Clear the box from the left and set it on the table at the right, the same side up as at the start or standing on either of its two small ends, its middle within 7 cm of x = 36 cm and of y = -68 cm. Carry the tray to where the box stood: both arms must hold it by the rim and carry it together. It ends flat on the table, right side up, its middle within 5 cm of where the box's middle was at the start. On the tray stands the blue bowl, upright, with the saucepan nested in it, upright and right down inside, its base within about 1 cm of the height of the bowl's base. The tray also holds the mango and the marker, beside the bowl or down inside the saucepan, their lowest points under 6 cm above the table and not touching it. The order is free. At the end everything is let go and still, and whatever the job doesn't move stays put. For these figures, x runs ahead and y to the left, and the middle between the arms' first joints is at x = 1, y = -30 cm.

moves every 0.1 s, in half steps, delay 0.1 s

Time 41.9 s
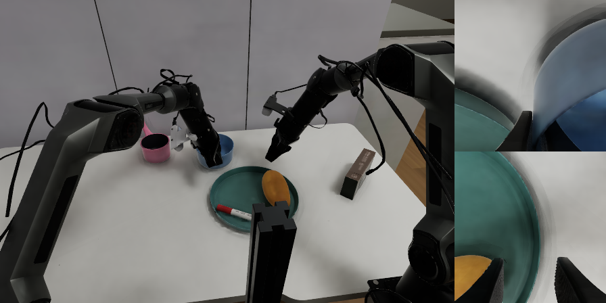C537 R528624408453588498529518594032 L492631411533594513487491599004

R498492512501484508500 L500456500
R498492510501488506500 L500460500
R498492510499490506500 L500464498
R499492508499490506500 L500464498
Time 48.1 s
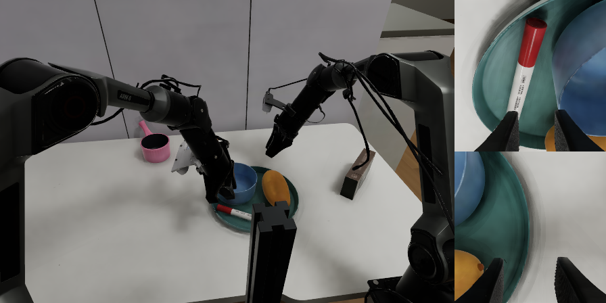C537 R528624412450586490513519597032 L501621370536593505513489599022

L516496460508500499500
L515494468510498498500
L515494468510498498500
L514494472508498499500
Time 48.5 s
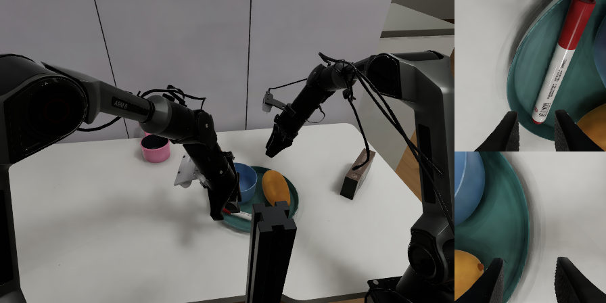C537 R528624412450586490513519597032 L504622361536593508513486598022

L509492483506500499500
L506492489506500499511
L506492489506500499511
L508492487506500499505
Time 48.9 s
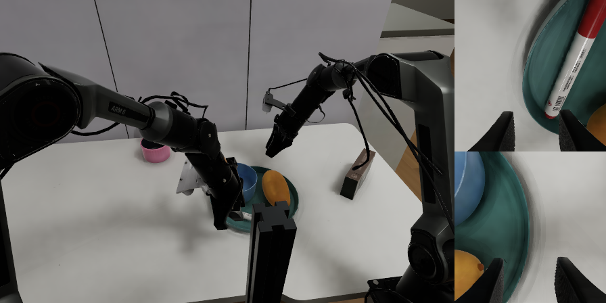C537 R528624412450586490513519597032 L505622358536593510513484598029

L508494487
L506494487
L506492487
L505492493
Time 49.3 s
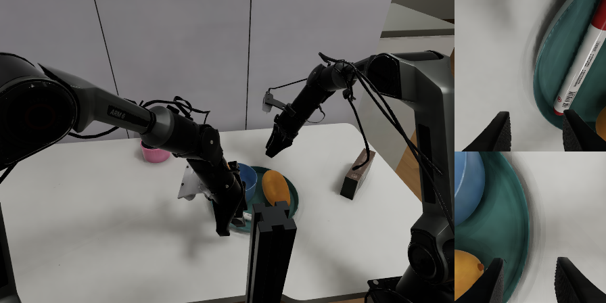C537 R528624412450586490513519597032 L507623355536592511513483598032

L502490498
L502490502
L500490502
L500492502
L500492502
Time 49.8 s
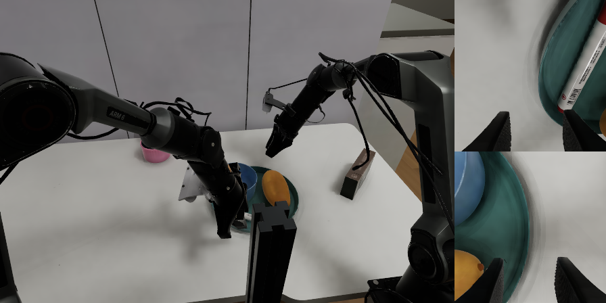C537 R528624412450586490513519597032 L507623354536592511513483598032

L500494502
L500496502
hold
hold
